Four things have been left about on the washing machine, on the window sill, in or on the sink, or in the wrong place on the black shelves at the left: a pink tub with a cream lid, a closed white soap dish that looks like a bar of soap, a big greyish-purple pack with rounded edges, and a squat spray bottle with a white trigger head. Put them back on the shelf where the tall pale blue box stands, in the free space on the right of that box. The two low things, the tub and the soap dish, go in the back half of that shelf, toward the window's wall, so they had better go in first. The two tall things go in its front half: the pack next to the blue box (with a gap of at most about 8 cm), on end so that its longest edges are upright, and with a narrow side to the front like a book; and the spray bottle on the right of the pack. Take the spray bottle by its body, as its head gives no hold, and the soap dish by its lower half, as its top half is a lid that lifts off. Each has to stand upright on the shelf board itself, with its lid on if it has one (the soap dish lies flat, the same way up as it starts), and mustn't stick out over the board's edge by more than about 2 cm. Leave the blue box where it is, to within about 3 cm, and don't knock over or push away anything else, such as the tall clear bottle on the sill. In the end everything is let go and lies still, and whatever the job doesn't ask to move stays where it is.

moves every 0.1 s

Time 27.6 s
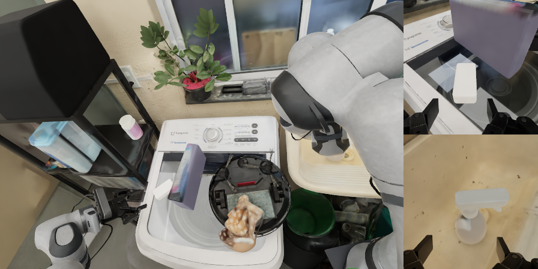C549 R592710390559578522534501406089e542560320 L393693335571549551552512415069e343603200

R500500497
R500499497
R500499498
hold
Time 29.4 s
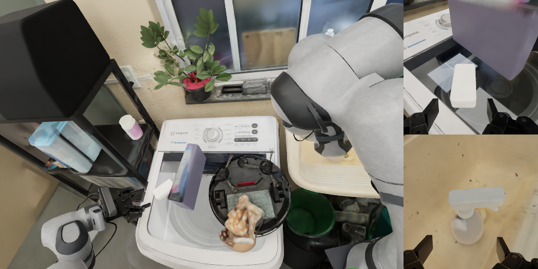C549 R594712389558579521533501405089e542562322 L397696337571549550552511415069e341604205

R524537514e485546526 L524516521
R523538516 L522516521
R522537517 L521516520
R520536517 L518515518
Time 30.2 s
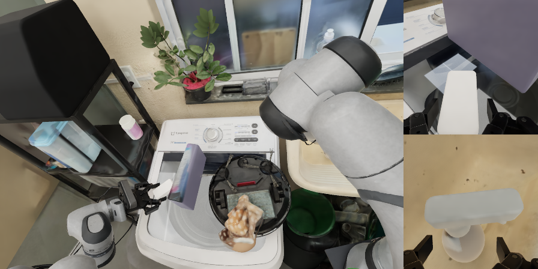C549 R604725392558579520531502405089e537579330 L409704345572549549551510415069e335610221

R512523512 L502503506
R510521511499498498500 L500502504
R509519511 L500501504
R508517509e496524507 L500501503
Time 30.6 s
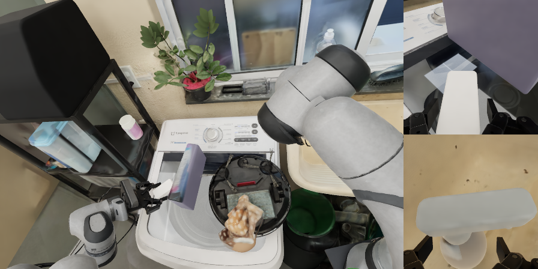C549 R606728393559578520530502405089e536584332 L410705346572549549552510415069e335611222

R509517508e496524507 L500500503
R509518507498497500500 L500500503
R509517507498497499500 L500500503
R508516507498497499500 L499500503
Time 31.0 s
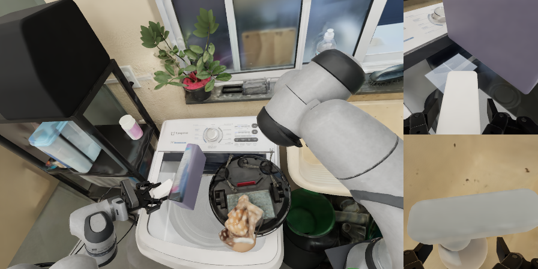C549 R608730394559578520530502405089e536586332 L410705346572549550552511415069e335611222

R507516507499497499500 L500500502
R506515507499497499500e499519506 Le499499502
R506513506499497499500 Le499498503
R505512506499497499500
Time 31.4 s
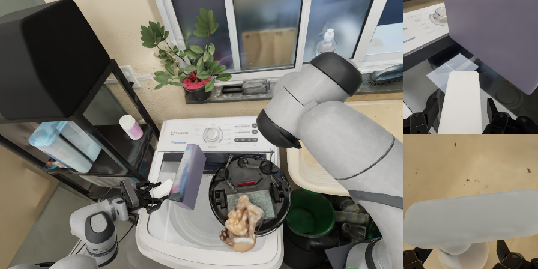C549 R608731394559578520530502405089e535588333 L410705347571549551552511416069e335612222

R504511505
R504511505499498499460 L500500499500501500460
R504511505499498499460 L500500499500501500460
R503510504499498499460 L499500499500501500460
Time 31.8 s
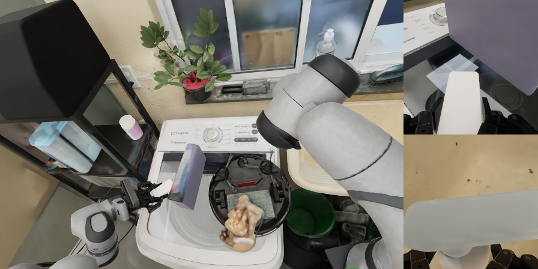C549 R609732395559578521531501405072e535589333 L410705347571548551553511416053e335612223

R503508503499499500460 L499499499500501501460
R501507501499499500460 L499499499500501501460
R501507499498499501460 L499499499500501501460
R501507499498499501460 L499499499499500501460
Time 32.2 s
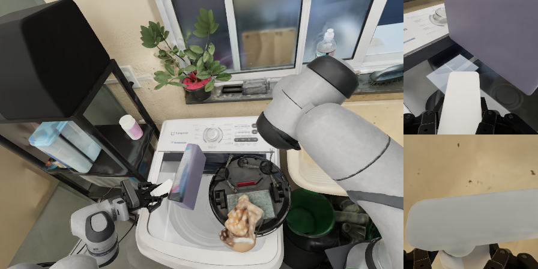C549 R609732396559578521532501405070e535590333 L410705347571548551552511416049e335612223

R501507499e501505503
R501507499
R500507498
R500507497
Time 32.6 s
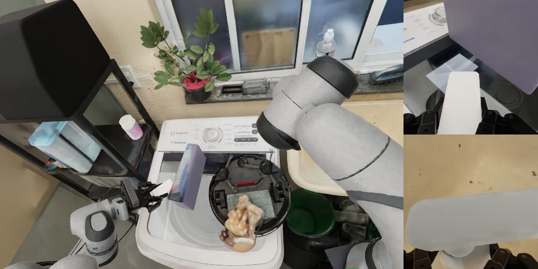C549 R610732396559578521532501405070e535590334 L410705347571549550552512415049e335611223

R499507496
R499507496
R499507496
R499507496
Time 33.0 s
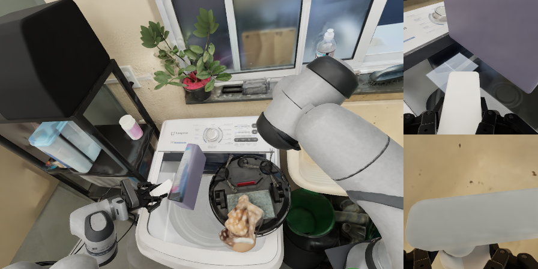C549 R610732396559578521532501405070e535590334 L409705347571550550552512415049e335610223

R499507496
R499507496
R499507496 L502499500
R499507496
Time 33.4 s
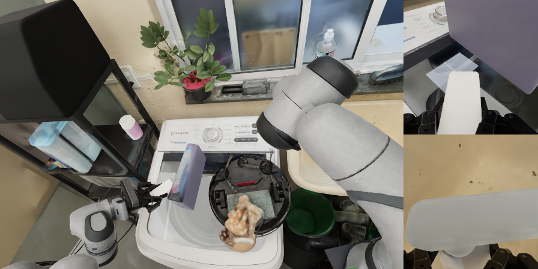C549 R610732396559578521532501405070e535590334 L409705347571550550552511415049e335610223

R499507496
R499507496
R499507496
R499507496
R499500496499500500490 L499495500
R499493496 L498489499
R499485496 L497481498
R499477496 L495475498
R499472496 L494473497
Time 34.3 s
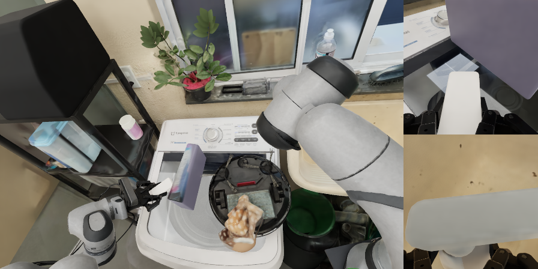C549 R610732397559578521533500406069e535590334 L410702347571549551553511416049e335609223

R499468495 L495475495
R499468494 L497480494
R498471492 L498484494
R498475491 L499489495
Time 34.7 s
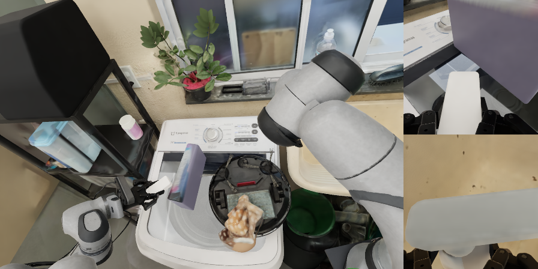C549 R610728398558578522533501406069e536587333 L409697347570550552553512416049e335605220

R499479490 L499492496
R500482491 L499494496
R500483491 L499494497
R500483492 L499494497
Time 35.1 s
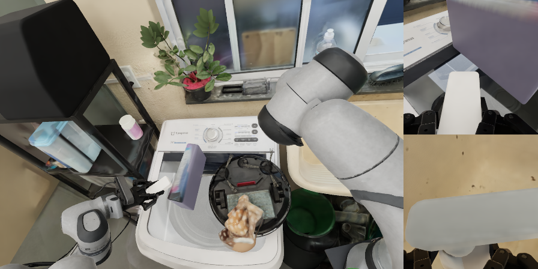C549 R610727397558579521533501406069e536585332 L409696346570550551553511416049e336604220

R500483493 L498495498
R499484494 L498497499
R498486496 L499498499
R497490499
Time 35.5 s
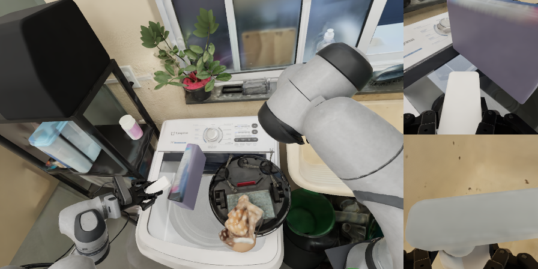C549 R610723395559578520532500405069e536582331 L408695346571549550552511416049e336603218

R498495500
hold
R501502502
R502503502
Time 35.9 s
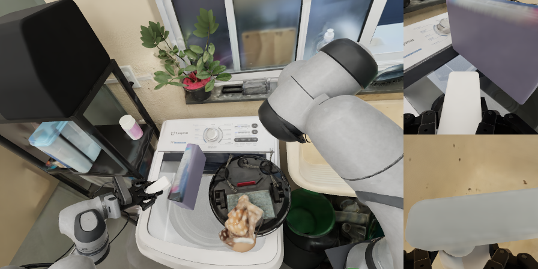C549 R609722395559578520532500405069e537579330 L408695346571549550552511416049e336603218

R502503502
R501498502 L495499505
R501492502 L489498508
R500480503500499500490 L477494509499498501490
R498468503 L465490508498496501490
R493456503501496500490 L457487502497494501490
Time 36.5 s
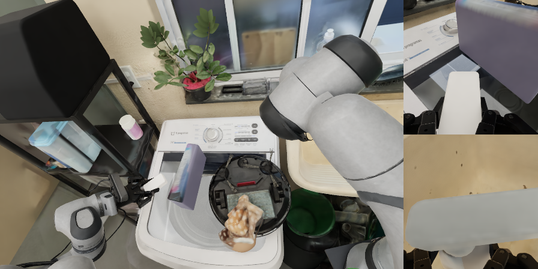C549 R610718396560577521533500406069e537576329 L403692348570550552554511417049e337602217

R488449502501495501490e504456473 L453484495496492501490
R485447500501494500490 L453484489495492502490
R480449500501492500490 L454484487495492502490
R477451500501490500490 L456485486494492502490
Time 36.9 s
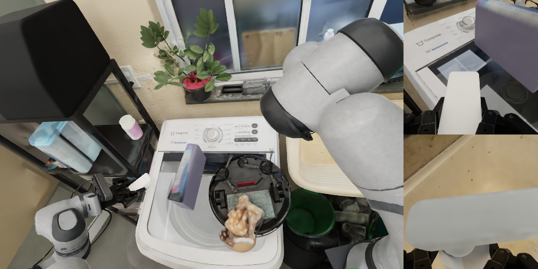C549 R607703399559576526540501408069e537566321 L389687347565552556561509421049e340596209

R475453502501489500490 L458485486494492502490
R472455504502487500490 L457487488494492502490
R470457507502486500490 L456488490494491501490
R466459510503485500490 L454490495494491501490
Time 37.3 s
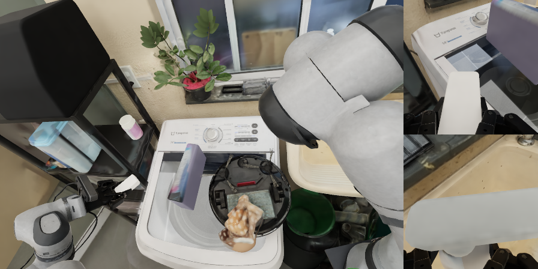C549 R600690400557575535551501414069e535558312 L376682344559556558567507426049e344590203

R462462512503484500490 L451492499494491501490
R458465514503483501490 L450493507494491502490
R456467515503482501490 L449494512494491502490
R455469516503483502490 L451495520494490501490e493493517
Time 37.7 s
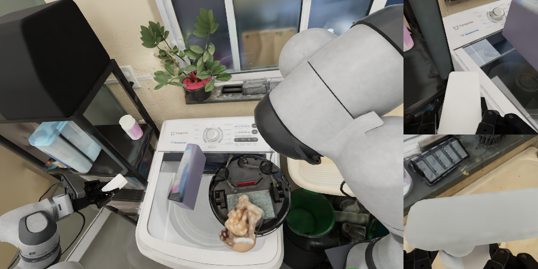C549 R590681403552573545565502424069e532554303 L363679345552560561574505432049e346586203

R454470517503483502490 L453497525494490501490e490495524
R452472518503484502490e488499478 L456499533495490501490
R451473518503483502490e487501480 L458499538495490501490
R449474518503484502490 L461500544496489501490
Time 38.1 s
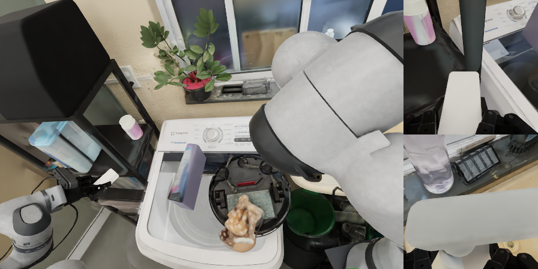C549 R578674407544572554576503434069e530553297 L353678352547563562579501439049e344584209

R449475518504484501490 L463501547496488501490
R447476519504485501490e487505484 L467503549496487501490
R445476520504484501490 L470507549496487502490
R443478520504485500490 L474509550497487502490
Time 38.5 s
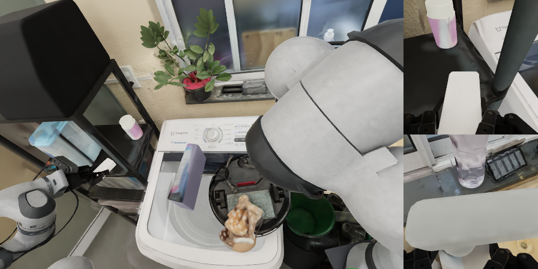C549 R565670409536572560583504445069e528552292 L347676366540564565585500448049e340583221

R442479519504485500490 L477510551498486502490
R442479518504485500490 L479511551498486502490
R441481515504485500490 L481511551499487501490
R440482513504485501490e483512485 L482511552499488501490
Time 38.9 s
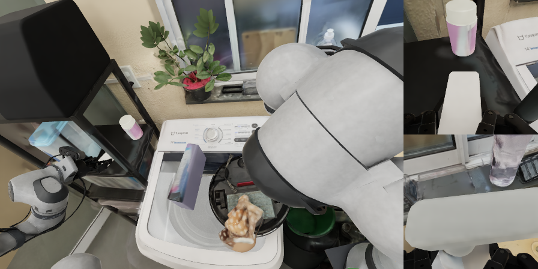C549 R550667411528571565589505455069e526552288 L346678380533564569591499458049e339582236

R440482511504485500490 L482511552500488502490
R440484509504486500490 L482511552501488502490
R440485507504486499490 L483511552502488502490
R439487506504486500490e480516483 L483511552502489501490
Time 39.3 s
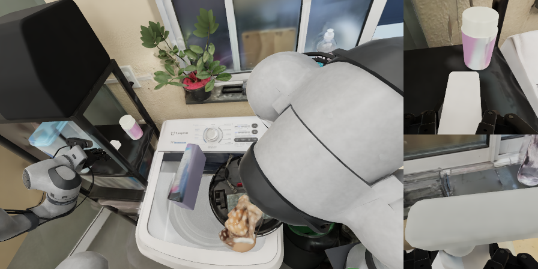C549 R536665411521570569594506466069e524553283 L346679394526564573594499467049e339583250

R439488504504487500490e479517483 L482512552503489501490
R438490503504487500490 L481513554503489501490
R438491502505488500490 L481515554504490500490
R438493500504488500490 L482518554505490500490
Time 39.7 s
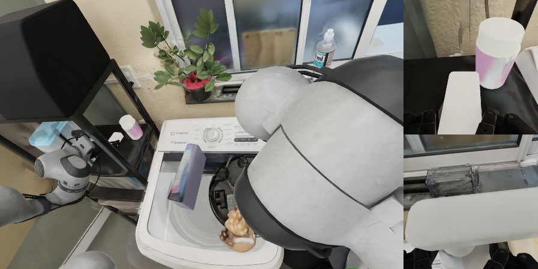C549 R522663409514569571597505476069e522554279 L345680407521562575597499474049e342586262

R437493500504488500490e484515488 L482520553505490500490
R435493500504489501490 L482524547505491500490
R435493500504489501490 L482526542505492500490
R435493500505490501490 L483526532504493501490
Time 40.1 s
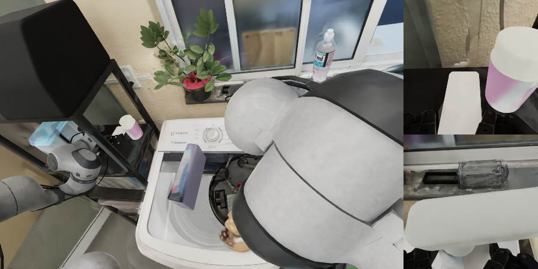C549 R507663406507568573599506486069e520555276 L344684419517559579598498480049e343593272

R436493500505491500490 L483526523503494501490
R436494500505491500490e493507497 L484525517502495502490
R436494499505492500490 L485520512502496502490
R435493499504492501490 L486515510502497502490
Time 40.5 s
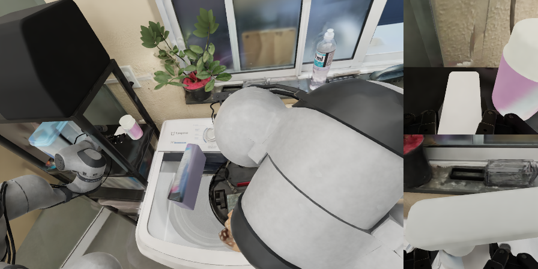C549 R493663404502566575600504494069e519556274 L343688423516558580598497482049e344598276

R435492498503493502490 L487512508502498503490
R435492498502494502490 L488510507501498503490
R436492498502494503490e500500508 L490509506501498504490
R437491498501494503490e499502509 L491509506501499504490
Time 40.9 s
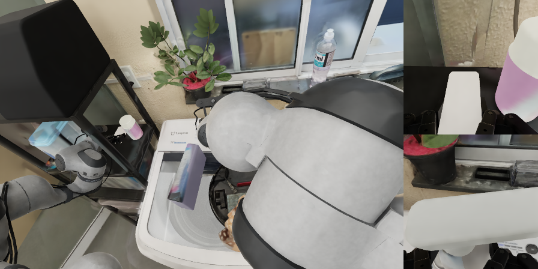C549 R478663403498564577600503500069e519556274 L342689423516558580599497483049e344599276

R437491498501495502490 L491509506501499504514
R437494497501496502490 L492508505501499503511
R437495496500496502490 L494506504501499502511
R437496494500496502490 L497505502501500502505
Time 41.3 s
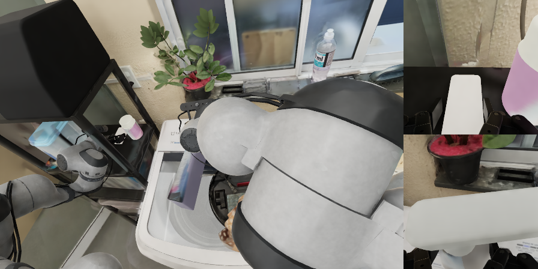C549 R465662401496563577600503503069e518557275 L341690425513558581599499484061e344601278

R438497493500497501490 L499504500
R439497492500497501490 L500503498
R439500488499497501490 L500501498
R439502486 L501499498
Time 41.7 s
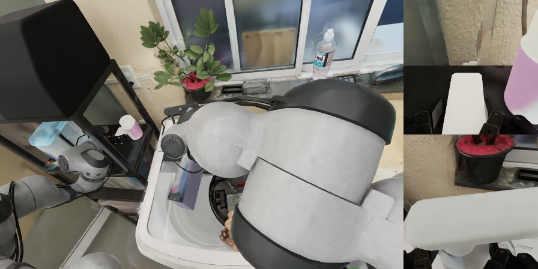C549 R449661398494563578600503505069e517559277 L340691425513557581599500484061e344602278

R440505484 L501498498
R442508482 L501498498
R444512479499499500490 L501499498
R446517476 L501499498
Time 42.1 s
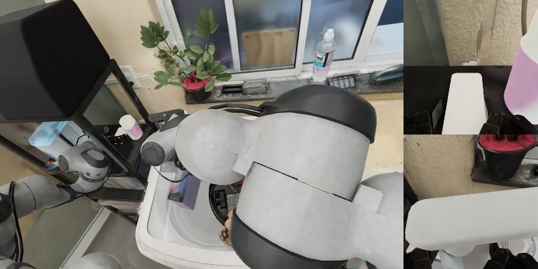C549 R436661392494563577600503506069e515561277 L340691425513557581599501484061e344602278

R448521473498499499490 L501499498
R450524470 L501499498
R453526468498499499490 L501499498
R455527467 L501499498
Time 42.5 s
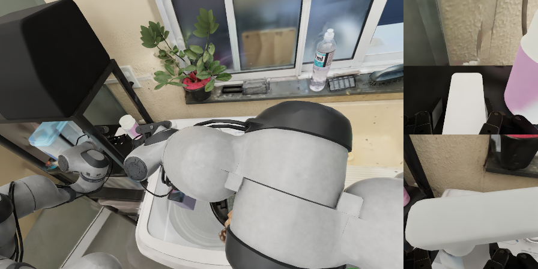C549 R425665383495564576600501506069e512565276 L340691425513557581599501484061e344602278

R458528465498500499490 L501499498
R460530463498500499490 L501499499
R461531461498500498490 L501499499
R463533460 L501499499
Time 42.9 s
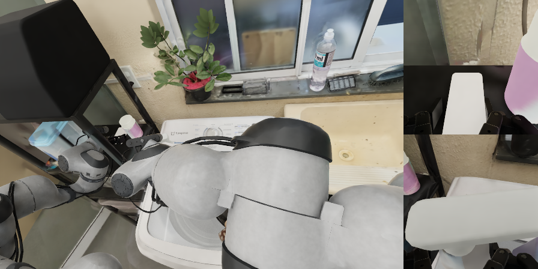C549 R417671374496566575600499505069e509570274 L340691425513557581599500484061e344602278

R465535460497500499490 L502498499
R472529471 L502498499
R475531474 L501498500
R478530477498500499490
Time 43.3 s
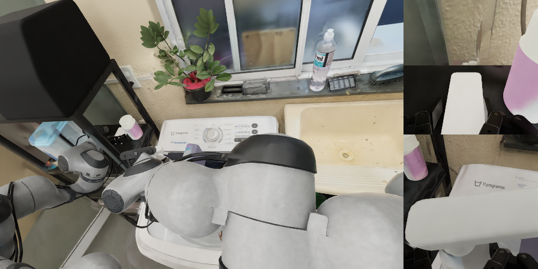C549 R411676366497567574600498506069e506574272 L340691425513557581599500484061e344602278

R480530479
R481531479
R482530482
R484529484
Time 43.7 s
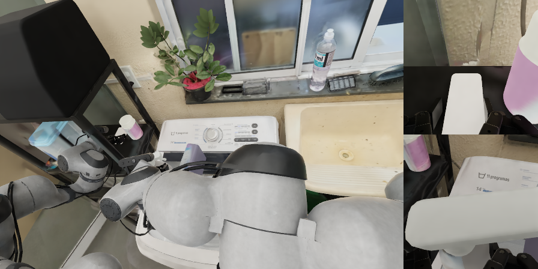C549 R408681362498567574600496506069e504578271 L340691425513557581599500484061e344602278

R486527486
R487525488
R488524489
R489524489498501501490
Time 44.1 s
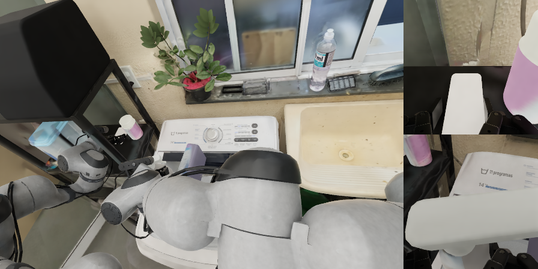C549 R407684361498567574600495507069e503581271 L340691425513557581599500484061e344602278

R490523489498502502490
R490523490498502502490
R490522491498502502490
R490520491498501502490
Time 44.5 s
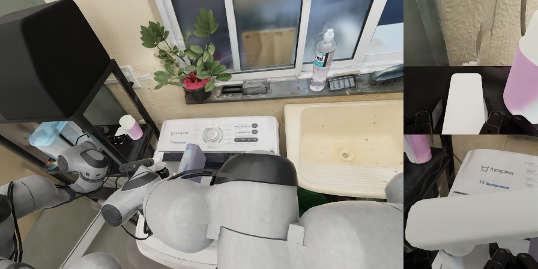C549 R407686360499567574600495506069e502582271 L340691425513557581599500484061e344602278

R491518491498501502490
R491517492497501502490
R491516492497501502490
R491516492497501502490
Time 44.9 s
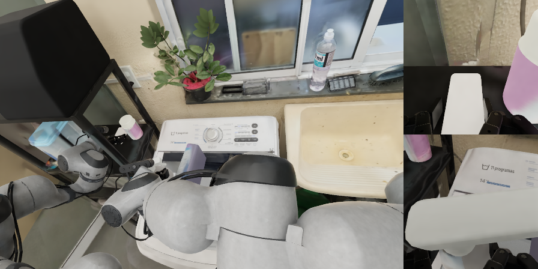C549 R406687360499567574600495506069e502583271 L340691425513557581599500484061e344602278

R492515493498501502490
R494511496499501502520
R498510498499501501520
R501509499499501500520
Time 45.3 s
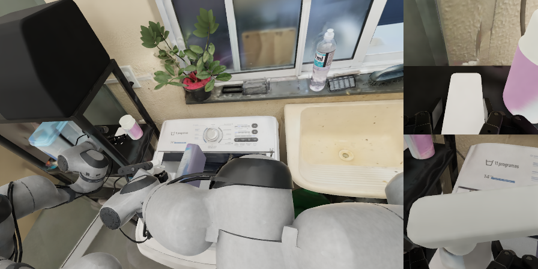C549 R404689358498568573600497506081e501585271 L340691425513557581599500484061e344602278

R502507500499501500512
R502503500
R501499500
R500497499
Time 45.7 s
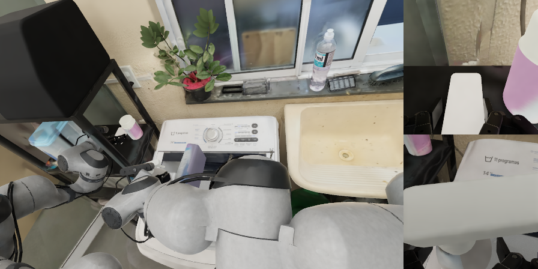C549 R405691359498568573600497505089e501586271 L340691425513557581599500484061e344602278

R500497499
R501497499
R502498499
R502498499
R502498499
R502498499
R502498499
R502498499
R502499499
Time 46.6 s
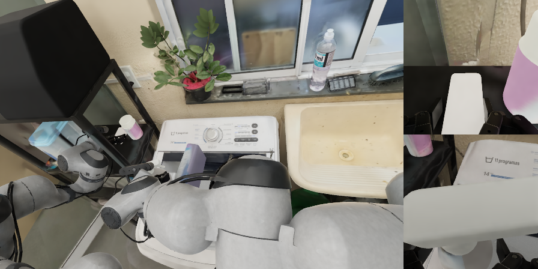C549 R404691359498568573600498505089e501586271 L340691425513557581599500484061e344602278

R502499499
R502500499
R502500499
R502501499
R502501499
R502501499
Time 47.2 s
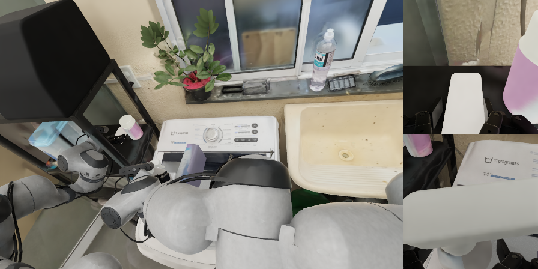C549 R404691359498568573600497505089e501586271 L340691425513557581599500484061e344602278

hold
hold
hold
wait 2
R500495494 L500496495
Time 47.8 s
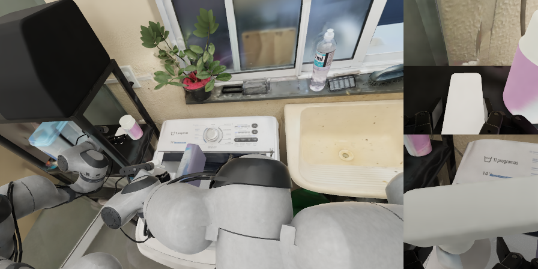C549 R405691358499569573600497505089e501585271 L340691425513557581599500484061e344601277

R500490489499499500500 L500491489
R500482479493497500500 L501482480501501501500
R500476472487496500500 L504474472
R502474470480494500500 L509466467502503501500
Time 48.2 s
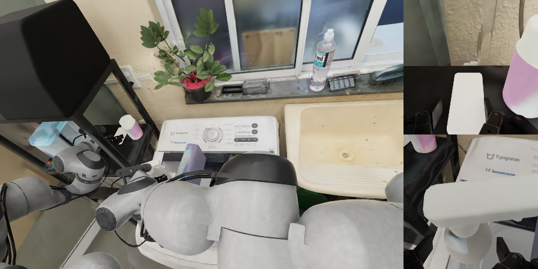C549 R404687352497573568600498507089e503580271 L339687421513557581599501484061e343598274

R504474472475493500500 L513461464503504502500
R507474479472492499500 L517460461505506503500
R509475484472491499500 L519462459506508504500
R514473489472489499500 L519469454506510504500
